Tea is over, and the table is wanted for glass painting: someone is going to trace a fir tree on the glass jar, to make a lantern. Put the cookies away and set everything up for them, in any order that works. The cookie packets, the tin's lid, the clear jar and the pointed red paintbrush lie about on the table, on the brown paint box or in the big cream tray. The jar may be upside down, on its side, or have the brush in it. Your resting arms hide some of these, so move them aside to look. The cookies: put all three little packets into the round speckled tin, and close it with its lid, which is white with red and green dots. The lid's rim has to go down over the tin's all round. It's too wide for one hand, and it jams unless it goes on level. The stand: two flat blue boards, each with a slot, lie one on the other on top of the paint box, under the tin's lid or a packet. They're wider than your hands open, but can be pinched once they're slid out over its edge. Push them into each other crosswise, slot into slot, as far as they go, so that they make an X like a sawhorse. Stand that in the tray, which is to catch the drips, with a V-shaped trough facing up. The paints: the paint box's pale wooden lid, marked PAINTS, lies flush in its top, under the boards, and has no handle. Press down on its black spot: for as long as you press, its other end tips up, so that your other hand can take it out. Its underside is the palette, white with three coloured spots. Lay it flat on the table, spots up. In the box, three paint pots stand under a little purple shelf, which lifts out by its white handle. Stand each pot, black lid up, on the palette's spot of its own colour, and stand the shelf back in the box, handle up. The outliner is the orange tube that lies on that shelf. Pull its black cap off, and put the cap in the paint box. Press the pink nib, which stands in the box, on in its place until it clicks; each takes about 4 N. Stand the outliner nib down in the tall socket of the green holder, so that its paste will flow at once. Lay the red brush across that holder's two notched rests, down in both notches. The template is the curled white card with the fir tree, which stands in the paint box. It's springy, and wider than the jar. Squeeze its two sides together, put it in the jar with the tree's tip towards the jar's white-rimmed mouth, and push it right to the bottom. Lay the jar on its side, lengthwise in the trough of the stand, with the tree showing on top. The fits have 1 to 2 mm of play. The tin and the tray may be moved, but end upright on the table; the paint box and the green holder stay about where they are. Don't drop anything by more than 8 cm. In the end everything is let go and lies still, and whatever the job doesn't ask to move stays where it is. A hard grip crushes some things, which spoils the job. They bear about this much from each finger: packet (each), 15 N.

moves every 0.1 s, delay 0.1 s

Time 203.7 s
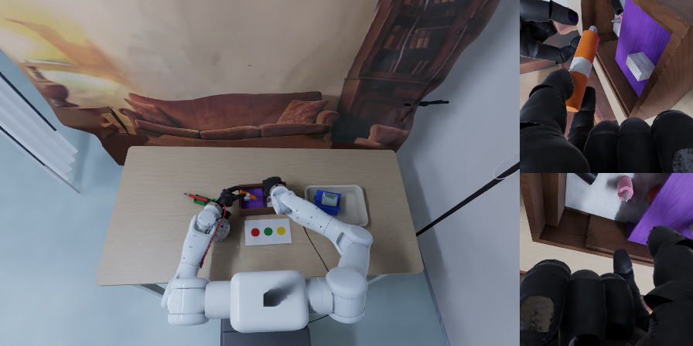C560 R508824411448585497483486403031e587766329 L478813407594482527487554583016e423788286

R501516499
R501513499
R501511499
R500509499
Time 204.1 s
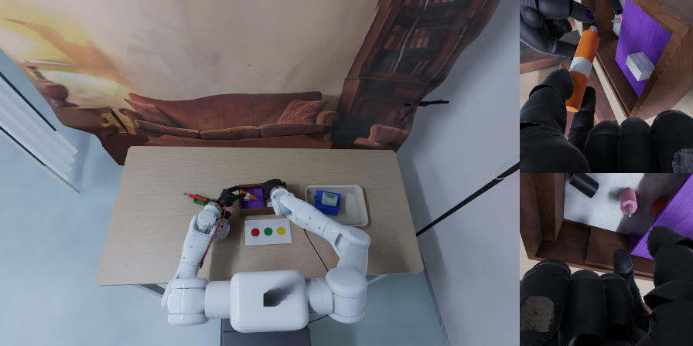C560 R508828411448585496482485403031e586768329 L478813407594482527487554583016e423788286

R500509499
R500509499499500499500
R500509498
R500505499
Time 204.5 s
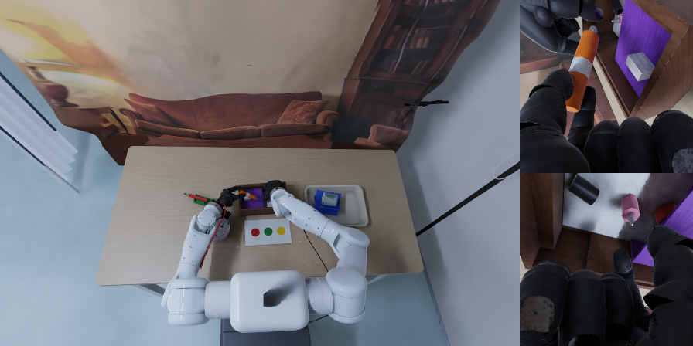C560 R508831411448586496482484403031e585768328 L478813407594482527487554583016e423788286

R500503499
hold
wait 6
R500510500
R500521499
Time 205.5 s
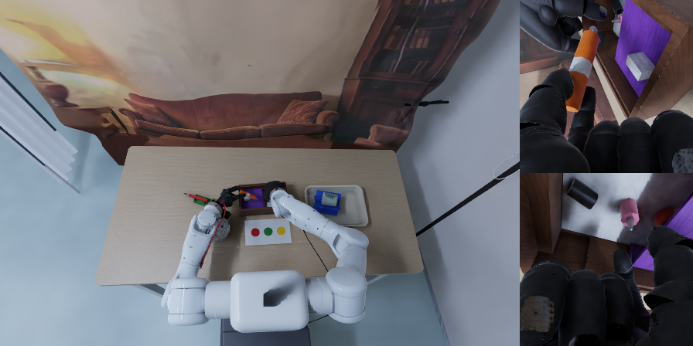C560 R508833411448586496482485403031e584769328 L478813407594482527487554583016e423788286

R501526498
R501524498
R501517499500501500495
R501512499500501500495
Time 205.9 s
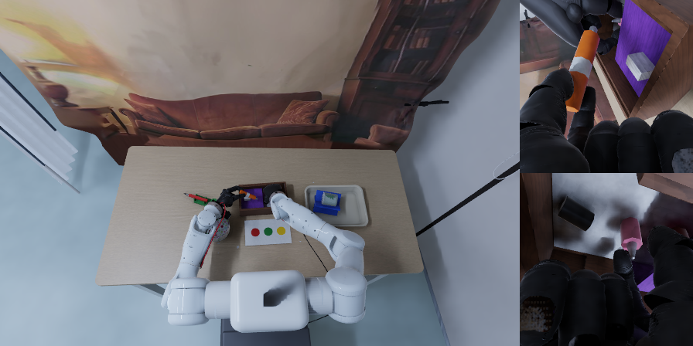C560 R508842410448586496482485403031e582772327 L478813407594482527487554583016e423788286

R500506500500500500490
R500502500500500500491
R500500500500500500479
R500500500500500500482
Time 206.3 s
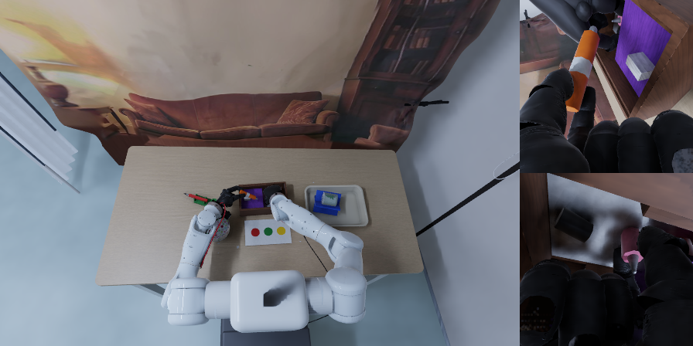C560 R508843410448586496482485403016e581772326 L478813407594482527487554583016e423788286

R500499500500500500487
R500499500500500500487
R500500500500500500487
R500488500
R501476500
R500468503
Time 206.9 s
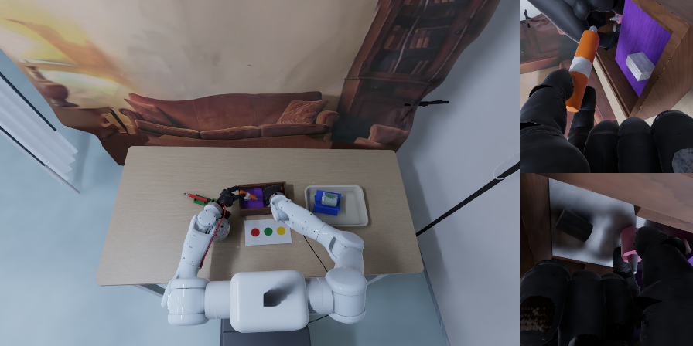C560 R508840409449586496482484403016e583771327 L478813407594482527487554583016e423788286

R499468503
R499468502
R500468502
R500480503
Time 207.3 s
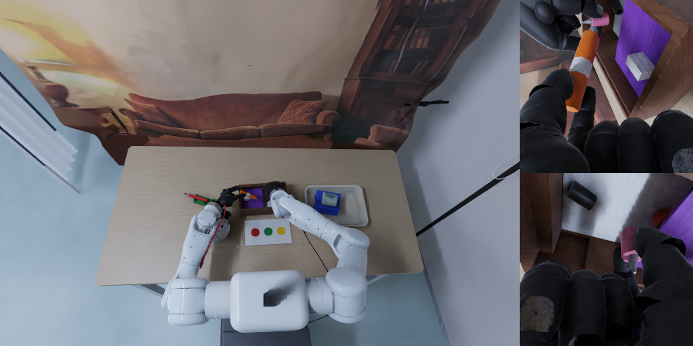C560 R508828409449586495482484403016e586768328 L478813407594482527487554583016e423788286

R500491503
R501498501
R501499501
R501499501
R501499501
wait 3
R508488490502500508490 L512486490499500493490
R516477480504500516490 L524473480497500486490
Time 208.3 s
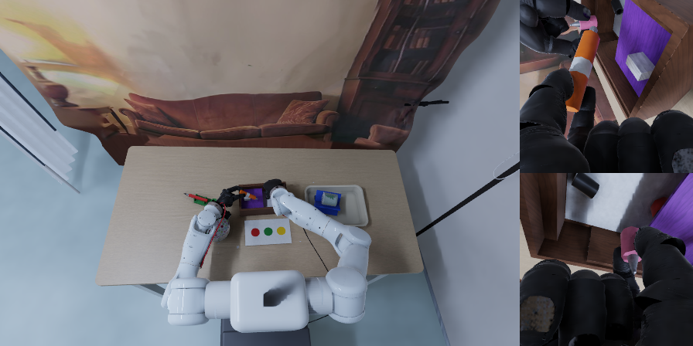C560 R509824409445583497483485403016e591767326 L479811406594478528488555583016e424789285

R520476475504500518490 L526475478496500484490
R516478475504499518490 L521481481496500485490
R511485482503499512490 L513489488497500489490
R512486482502500511490 L511496491497500489490
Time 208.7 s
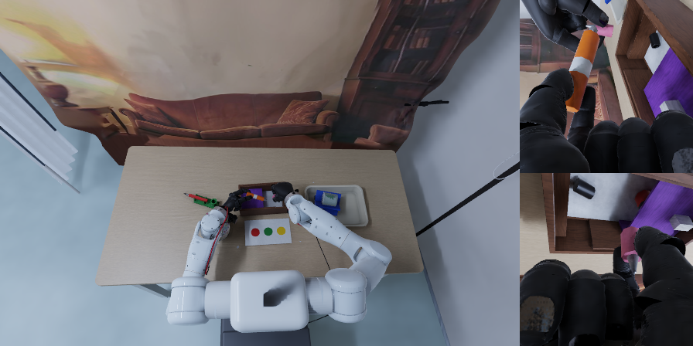C560 R517815401427569501486487402016e605767313 L488802399587461529500560580016e429791279

R513480479503499515490 L510499492497500487490
R513486483503500511490 L508502493497500490490
R513486483503500512490 L507502493497500489490
R513481478503499516490 L509500492496500486490
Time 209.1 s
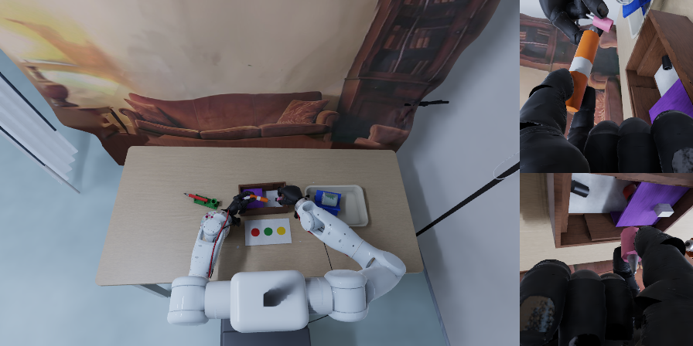C560 R521807394415553503489489401016e613764302 L491801396580448530511561578016e433792276

R514487484502500511490 L508503494496500490490
R512487483503500511490 L508502494497500490490
R514481479504499515490 L509501492497500486490
R513488483502500511490 L508503493497500489490
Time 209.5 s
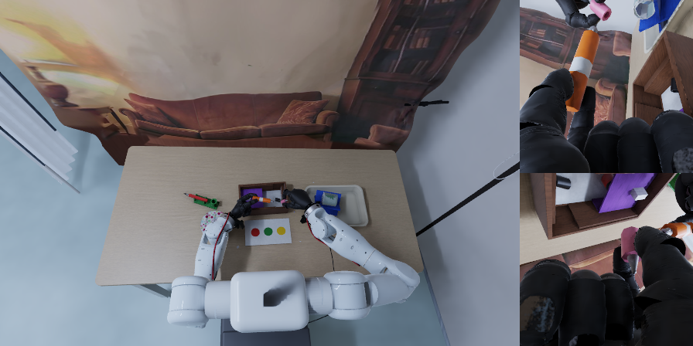C560 R527799387406534505492492401016e620758293 L495802393569436532522562575016e438793274

R513487483502500511490 L507503494496499490490
R514481479503499515490 L509500493496499487490
R513488484502500510490 L509502493497500489490
R512489483502500510490 L510503491497500489490
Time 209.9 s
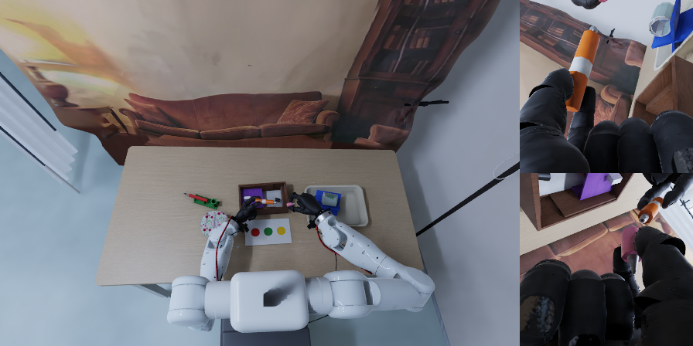C560 R533792381402518506493495400016e626750287 L498802391559427536531561573016e444793271

R511483481503499514490 L513501489497500488490
R511489485502500511490 L513503489497500490490
R503498492501500505490 L513502490498500492490
R496503497 L514501489498500493490
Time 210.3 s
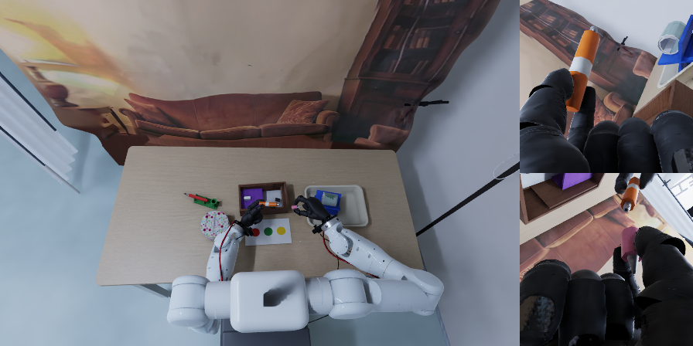C560 R536787376400504506494498400016e628745284 L503802387547420538539558572016e449793269

R495503499500500502490 L514501489498501494490
R497503500 L511501491498500495490
R498502500 L508501493499500496490
R498502500 L508500494499500497490
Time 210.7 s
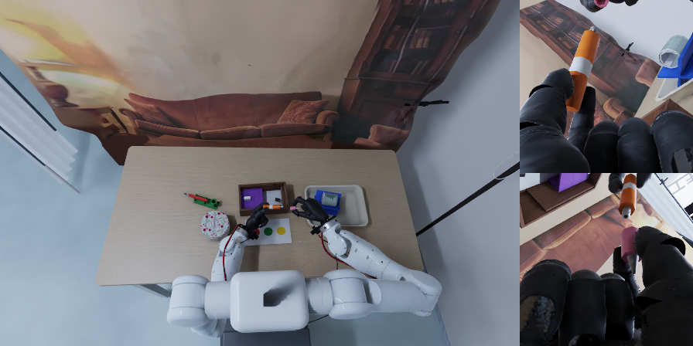C560 R534788375400502505495498400016e627747284 L507802384542418539543556571016e452793267

R498502500 L507500495499500497490
R498502500 L507500495
R497502500500500501490e497508497 L507501495499500497490
R498502500e497508497 L506501495
